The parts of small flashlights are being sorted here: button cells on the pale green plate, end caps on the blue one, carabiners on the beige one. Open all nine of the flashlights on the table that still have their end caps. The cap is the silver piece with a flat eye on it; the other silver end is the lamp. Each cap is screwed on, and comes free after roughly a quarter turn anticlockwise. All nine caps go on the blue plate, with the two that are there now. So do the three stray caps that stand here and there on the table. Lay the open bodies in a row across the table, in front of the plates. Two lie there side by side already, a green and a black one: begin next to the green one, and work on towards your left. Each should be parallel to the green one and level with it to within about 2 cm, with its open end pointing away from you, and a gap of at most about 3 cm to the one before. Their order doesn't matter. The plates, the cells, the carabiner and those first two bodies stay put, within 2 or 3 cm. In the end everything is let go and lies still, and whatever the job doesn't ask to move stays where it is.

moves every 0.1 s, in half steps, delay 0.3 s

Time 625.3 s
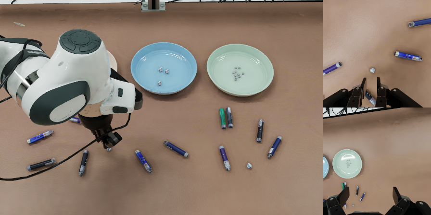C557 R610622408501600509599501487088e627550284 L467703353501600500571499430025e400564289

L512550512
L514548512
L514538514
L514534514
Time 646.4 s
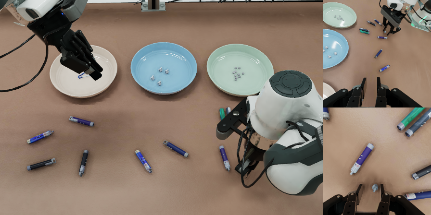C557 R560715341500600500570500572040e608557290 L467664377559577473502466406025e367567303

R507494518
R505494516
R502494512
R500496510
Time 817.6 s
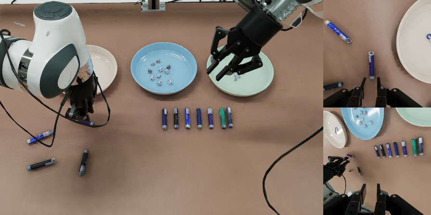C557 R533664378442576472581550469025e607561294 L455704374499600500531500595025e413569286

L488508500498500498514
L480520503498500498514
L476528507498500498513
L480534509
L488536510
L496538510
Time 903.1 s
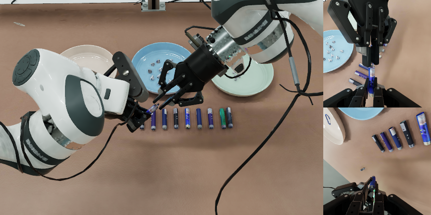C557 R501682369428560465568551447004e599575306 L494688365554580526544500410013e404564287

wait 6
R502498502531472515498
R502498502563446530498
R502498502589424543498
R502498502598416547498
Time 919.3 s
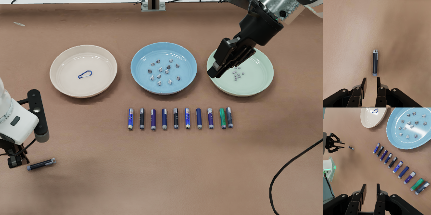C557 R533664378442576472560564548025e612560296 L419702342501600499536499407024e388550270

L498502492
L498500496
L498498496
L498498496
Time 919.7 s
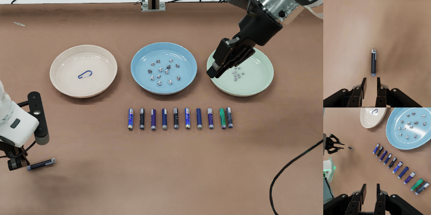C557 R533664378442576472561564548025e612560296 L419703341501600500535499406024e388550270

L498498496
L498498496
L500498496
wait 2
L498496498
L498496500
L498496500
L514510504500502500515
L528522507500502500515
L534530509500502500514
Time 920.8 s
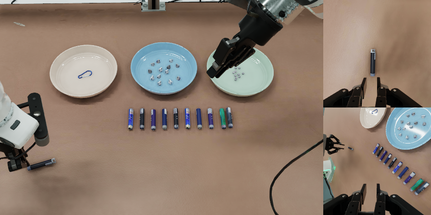C557 R533664378442576472561564548025e612560296 L419703340501600500535499406024e388550270

L534538513
L527540515
L521538519
L515530517
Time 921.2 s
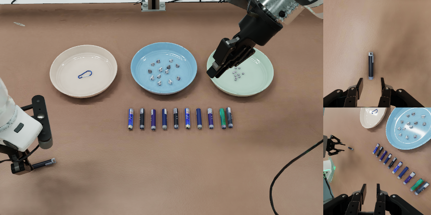C557 R533664378442576472561564548025e612560296 L422705340501600500533500406039e390551271

L513526516
L512522514
L512522512
L510516510
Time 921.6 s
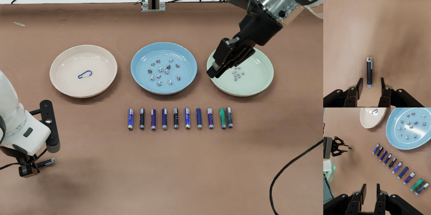C557 R533664378442576472561564548025e612560296 L424710341500600500533500406039e395554274

L510518510
L510518510
L512516510
L510512510
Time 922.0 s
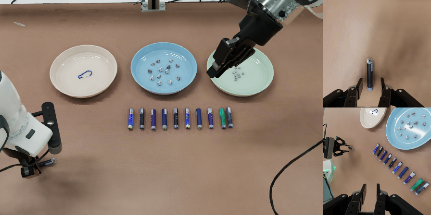C557 R533664378442576472561564548025e612560296 L424712341500600500533500406039e396555276

L510508510
L510506510
L512504508
L512504508
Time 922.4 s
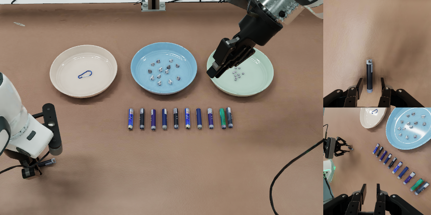C557 R533664378442576472561564548025e612560296 L424713341500600500533500406039e397555277

L510506506
L508506506
L506504504
L506504504
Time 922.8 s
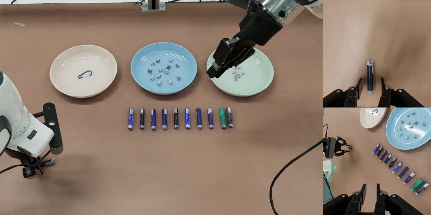C557 R533664378442576472561564548025e612560296 L424713341501600500533500406039e397556277

L506504504
L506504504
L506504504
L506504504
L506504504
L504502502
hold
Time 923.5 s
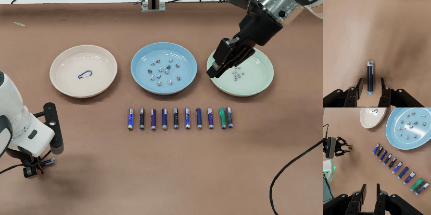C557 R533664378442576472561564548025e612560296 L425714342501600500533500406039e398556277

hold
hold
hold
L500498498498500502460
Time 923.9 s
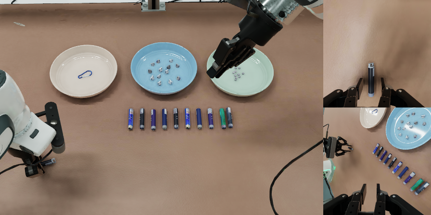C557 R533664378442576472561564548025e612560296 L425714342501600500534500406039e399556278

L500498498498500502460
L500498498498500502461
L500500498500500500477
L498500498500500500487
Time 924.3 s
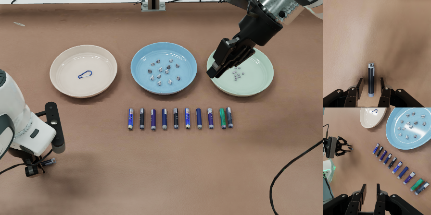C557 R533664378442576472561564548025e612560296 L425714342501600500534500406030e399556278

L498500498500500500487
L498500498500500500487
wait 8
R500500500476530489510 L498470498
R500500500455558478510 L498440498
R500500500451562476509 L500428498
R500500500443574472500 L510404500504500490490
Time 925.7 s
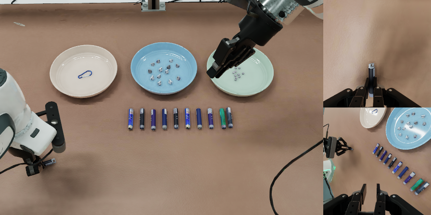C557 R533664378442576472562564546025e612560296 L425714342501600500534499406012e398556278

R500498500437584470500 L520390503511498480490
R500498500445572474500 L516404499511498480490
R498498500447568476500 L530418497511496476490
R498496500447570478500 L546430502513496472490
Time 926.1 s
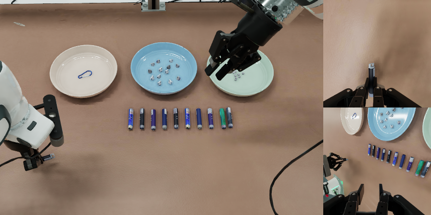C557 R533664378443577472579561505035e612560296 L426707344503600500534499406012e394554274

R498496500443574478500 L564438510515496469490
R498494500459554485500 L552456508513498478490
R496494500458554487500 L560466510511498480490
R494492498453560484500 L567472516511498478490
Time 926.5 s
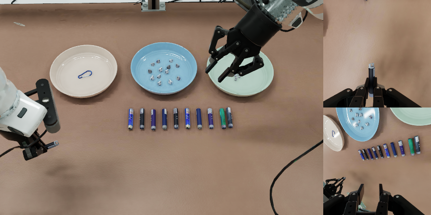C557 R533665378444578473580543459035e611560296 L432696346515599506536500407012e387549268

R494492498447570482500 L585470527513498474490
R492492496456556488500 L569476526513498480490
R486492496466540497500 L573484533511498482490
R480494495474530501500 L577492539511496482490
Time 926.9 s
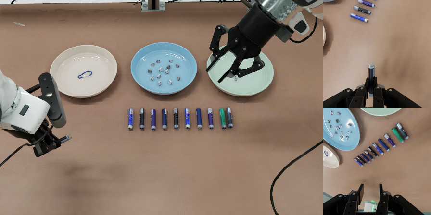C557 R534665378445579473567522429035e611560296 L442692347527596511537500407012e387549267

R478496493476526503500 L588496547511496482490
R480496495480520505500 L571500542508496486490
R476496495480520505500 L574502545508496488490
R474496497476522505500 L578500547508496486490
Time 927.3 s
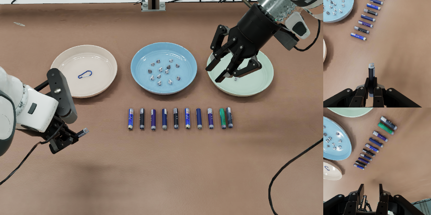C557 R533665378444578473551506414035e610561296 L453689349537591515538500408012e390550267

R470496497474526505500 L590498551509496484490
R474494499478520505500 L573498543508496488490
R472494499478520505500 L576500545506496490490
R468494499476522505500 L578500547506496488490
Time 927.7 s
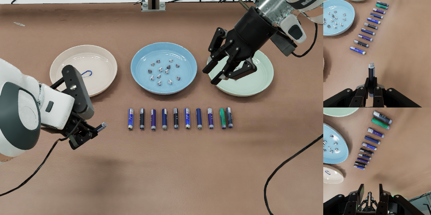C557 R531666377442576472542498409035e609561296 L464689353544588519540500408012e396553271

R464494497472524505500 L590496549506496486490
R470494497478520507500 L572496545506496490490
R468496497476520505500 L576498545506496492490
R468496497474522505500 L580498545504496492490
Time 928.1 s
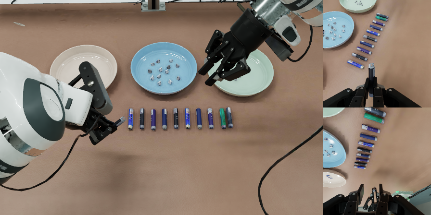C557 R527667377439574470531487406035e608563298 L477688357550584522541499409012e402557275

R462496497472524505500 L590496547504494490490
R468494499478520505500 L575498543504494492490
R458500495472524505500 L551500534502492494490
R450504492466528505500 L527500525502492496490
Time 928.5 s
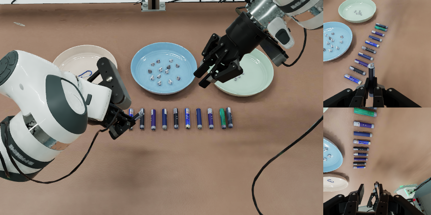C557 R525668377437572469523479405035e607564299 L486688360553582523540499408012e406560278

R438514488458532505500 L513496518500492498490
R431524484456534502500 L508492514500494498490
R427532479460530503500 L508490512
R429534480468524503500 L506490512
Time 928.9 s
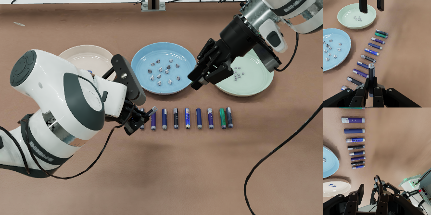C557 R520670376434568468511466406035e605566300 L493689363555580524541499409012e409563281

R436528486476520503500 L506490512
R446522492486516504500 L506490512
R454514496492512506500 L506490512
R460510499496508506500 L506490512
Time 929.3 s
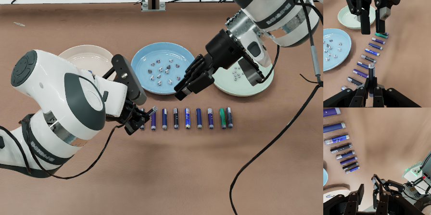C557 R510677371431563464498448414035e601570303 L493689363555580524541499409012e409564281

R466506501496508506500 L506492510
R472502503498508506500 L504496508
R474502503498508506500 L502500504
R474502503498506506500
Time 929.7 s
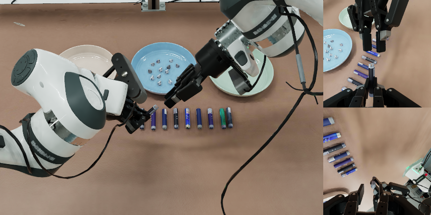C557 R506680369431562464496446416035e599573304 L494688364555580525543499410012e409564281

R474502501498506506500
R472504501498506506500
R474502503498506506500
R480500505498506506500
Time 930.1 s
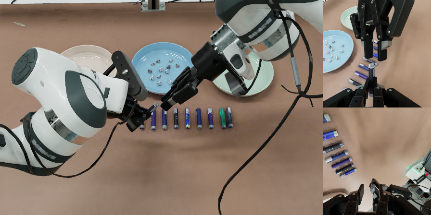C557 R504681368431562464496446416035e598573304 L494688365555580525544499410012e409564281

R484496507498508506500
R486494510498508506500
R486492510498508506500
R486492508498506506500
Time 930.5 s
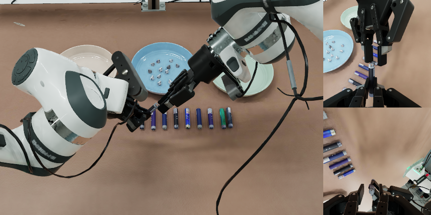C557 R503683367431562463496446416035e597574304 L494688365555580525544499410012e409564281

R486492508498506506500
R486492508498506506500
R488492506498506506500
R488492506498506506500
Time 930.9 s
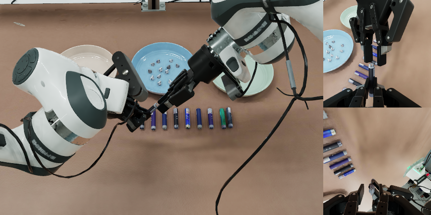C557 R502683368431562464496446416035e597574304 L494688365555580525543499410012e409564281

R490494506498506504500
R492494504
R492494504
R492496504
R492496504
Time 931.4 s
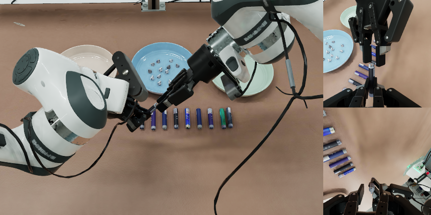C557 R502682368430561464495446416035e597574304 L494688365555580525543499410012e409564281

R492496504
R492496504
R492496504
R494496504
R498498502
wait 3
